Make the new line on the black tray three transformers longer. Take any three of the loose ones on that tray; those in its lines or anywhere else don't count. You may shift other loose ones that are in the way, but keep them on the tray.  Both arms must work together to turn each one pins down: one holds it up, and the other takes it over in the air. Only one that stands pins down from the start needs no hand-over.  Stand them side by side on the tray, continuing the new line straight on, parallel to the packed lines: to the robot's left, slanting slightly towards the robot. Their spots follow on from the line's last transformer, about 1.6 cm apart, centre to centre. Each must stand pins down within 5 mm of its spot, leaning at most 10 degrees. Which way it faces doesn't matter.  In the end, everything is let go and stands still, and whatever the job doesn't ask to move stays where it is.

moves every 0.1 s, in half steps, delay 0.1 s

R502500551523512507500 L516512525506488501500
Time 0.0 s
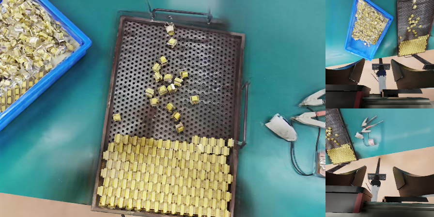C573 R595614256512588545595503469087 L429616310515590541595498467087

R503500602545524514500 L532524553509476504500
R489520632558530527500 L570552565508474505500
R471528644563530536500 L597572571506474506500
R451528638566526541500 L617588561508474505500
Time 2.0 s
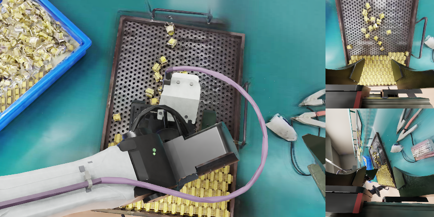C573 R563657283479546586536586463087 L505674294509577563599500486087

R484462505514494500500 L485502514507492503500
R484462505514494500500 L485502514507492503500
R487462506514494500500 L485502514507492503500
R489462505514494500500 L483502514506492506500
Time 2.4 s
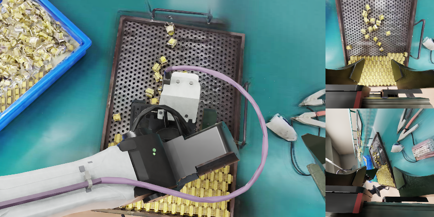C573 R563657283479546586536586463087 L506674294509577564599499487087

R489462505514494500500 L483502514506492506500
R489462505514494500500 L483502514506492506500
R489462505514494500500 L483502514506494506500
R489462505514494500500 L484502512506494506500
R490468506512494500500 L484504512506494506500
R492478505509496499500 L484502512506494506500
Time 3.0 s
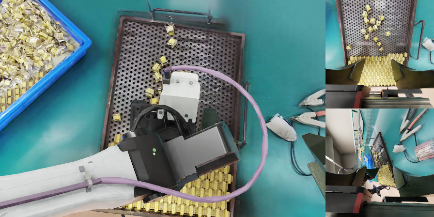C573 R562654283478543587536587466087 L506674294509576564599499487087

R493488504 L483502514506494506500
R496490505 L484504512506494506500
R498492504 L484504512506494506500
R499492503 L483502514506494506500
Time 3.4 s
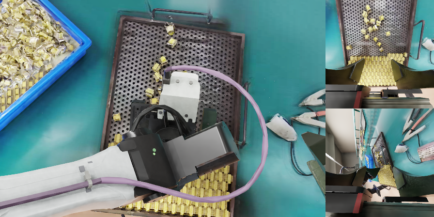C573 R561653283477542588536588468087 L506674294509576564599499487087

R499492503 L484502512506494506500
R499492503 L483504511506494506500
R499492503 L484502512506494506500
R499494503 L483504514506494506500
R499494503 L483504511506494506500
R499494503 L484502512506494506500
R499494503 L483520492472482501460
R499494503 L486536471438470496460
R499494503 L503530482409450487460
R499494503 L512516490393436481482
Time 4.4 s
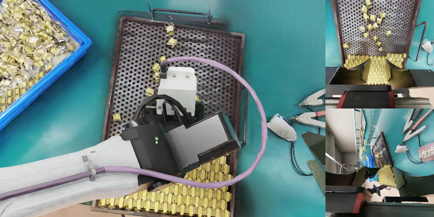C573 R561653284477541588536588469087 L507676295508584554600493496045

R499494503 L513520525398428482489
R499494503 L508528547407428484500
R499496503 L496530519430452495500
R499496503 L486522483452474502500
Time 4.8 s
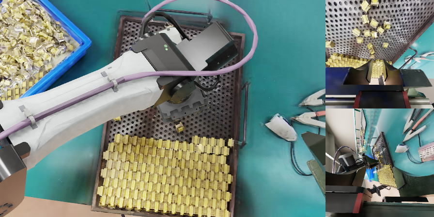C573 R561653283476541588537588469087 L512679308510598520593484534031

R501496502 L484506453468490506500
R501496502 L494494454479496504500
R501496502 L496494464484498505500
L495496470487498506500
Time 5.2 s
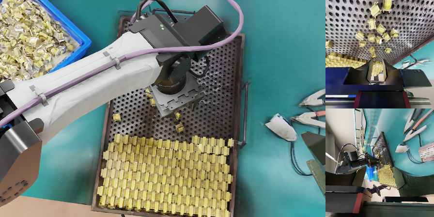C573 R561653284476541588537588469087 L511681308509599509590488543031

L494496473487500506500
L494496473489500505500
L494496475489500505500
L494498475490500506500
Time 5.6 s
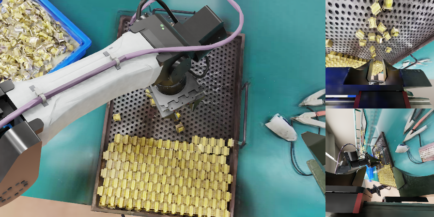C573 R561653284476541588537588469087 L511681308509599508589488543031

L494498475490500506500
L494498475490500506500
L494498475490500506500
L494498475490500506500
L493500478490500506500
L491504482492500505500
L492506488493500504500
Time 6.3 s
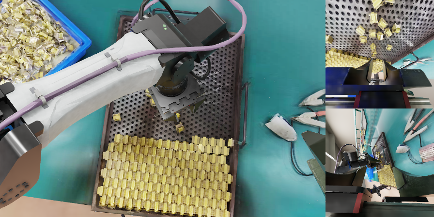C573 R561652284476541588537588469087 L511679306508599506590490543031

L493508493495500503500
L494506494
L495508496
L495508496
L495508496
L495508496
L495508496
L495508496
L495510492496500505500
L496512486496502505500
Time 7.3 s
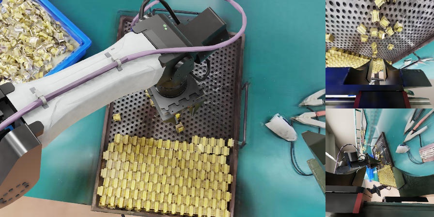C573 R561652284476541588537588469087 L511680305508600504590491543031

L498512482494504506500
L498510482496504505500
L497508488498502504500
L497504492
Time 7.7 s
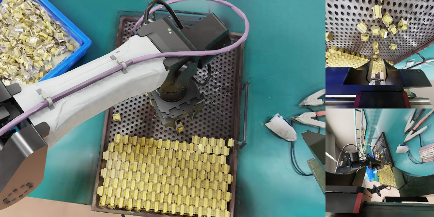C573 R561652284476541588537588469087 L511681303506600503590494542031

L495502496
L495504496
L495504496
L495504496
L495504496
L495504496
L495502496
L495504496
L495502496
L495502496
L496502498
L496502498
L495504496
L495502496
L495502496
L496502498
L495502496
L495504496
L495502496
L495504496
L495502496
L496502498
L495502496
L494506499
L496508500
L493510500498500504500
L490514499496500505500
L490518499496500505500
L490520499494500506500
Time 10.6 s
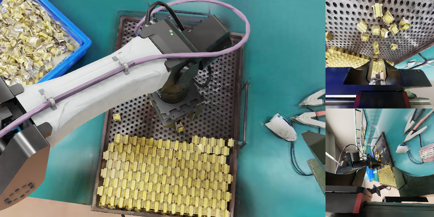C573 R561652284476541588537588469087 L510682302505600502591495542031

L490516499496500505500
L490516499496500505500
L491516501
L491512501
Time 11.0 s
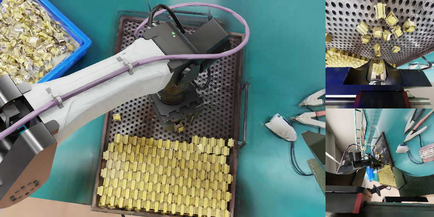C573 R561652284476541588537588469087 L510684302503600500591497542031

L490518499496500505500
L490522499494500506500
L490522499496500505500
L491514501
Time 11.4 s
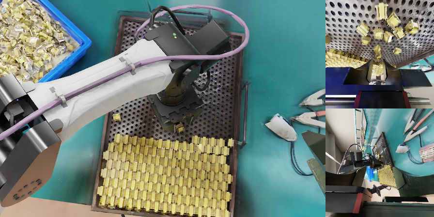C573 R561652284476541588537588469087 L509686301501600499591499542031

L494502502
L495502503
L494502502
L494502502
L494502502
L495502503
L494502502
L494502502
L494502502
L494502502
L494502502
L494502502
L494502502
L496502500
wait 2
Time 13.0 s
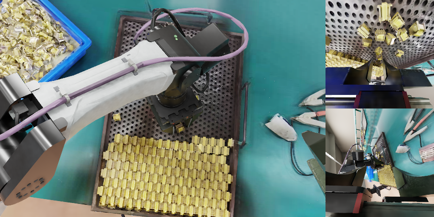C573 R561652284476541588537588469087 L509688301500600498591500542031

hold
L498500501500500500469
L498498501500500500469
L498498501500500500484
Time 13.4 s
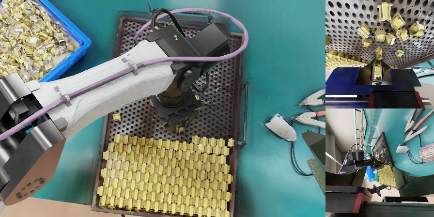C573 R561652284476541588537588469087 L509688301500600498591501542015

L498498501500500500487
L498500501500500500487
L498498501500500500487
L498498501
L500498500
L498498501
L499498503
L501484502502500499490
L502468503504500495490
L510450508506500494490
L516434514506500494490
L535438530506500491490
L554452544508500490490
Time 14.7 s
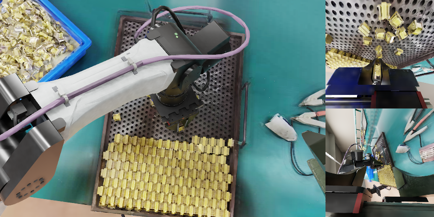C573 R561652284476541588537588469087 L510684302501600499591499542013

L540494534
L517536515494500506490
L493554497490500514490
L493548497491500513490
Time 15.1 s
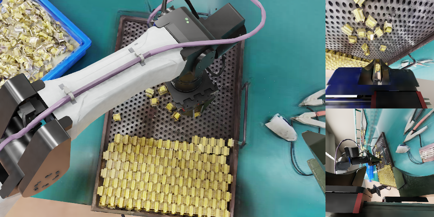C573 R561652284476541588537588469087 L517683307505600502591495542013

L497524499494500506490
L502506503
L503498505
L502498503
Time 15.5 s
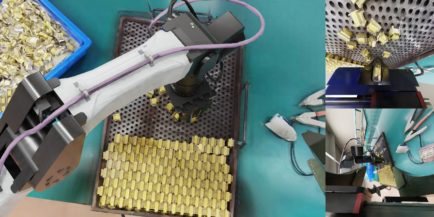C573 R561652284476541588537588469087 L516687306501600499591500542013

hold
hold
hold
hold
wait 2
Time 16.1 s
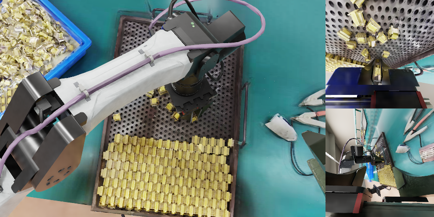C573 R561652284476541588537588469087 L516687306501600498591500542013

hold
hold
hold
L501500502500500500514
